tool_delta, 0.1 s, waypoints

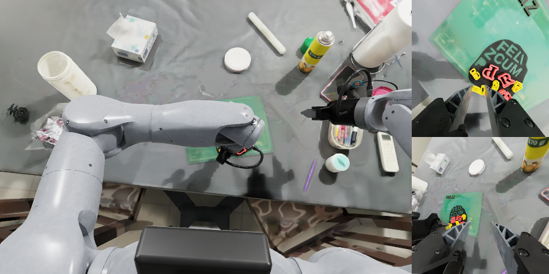R 302 664 271, -47 82 34, 88 41 24, 37. L 82 779 185, 0 100 0, 54 0 84, 24. Camera 825, 0 96 28, 100 0 0

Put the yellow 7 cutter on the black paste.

R500500500499499500499 L500501510500500500493
